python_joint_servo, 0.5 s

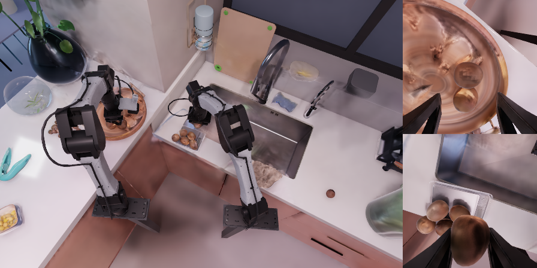R joints 29 136 105 -52 -2 33, 415 -17 134, 8 8 -99, -8 -99 -8, 41. L joints 11 110 87 -66 0 89, 359 320 236, 2 0 -100, -98 -21 -2, 62. Camera -141 -50 1094, 46 1 -89, 7 -100 2
right.servo_j([0.502, 2.380, 1.825, -0.911, -0.033, 0.583])
right.gripper.move(0.041)
left.servo_j([0.190, 1.928, 1.525, -1.147, 0.000, 1.548])
left.gripper.move(0.062)

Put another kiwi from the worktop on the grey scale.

right.servo_j([0.546, 2.531, 1.997, -0.913, -0.008, 0.736])
right.gripper.move(0.037)
left.gripper.move(0.064)
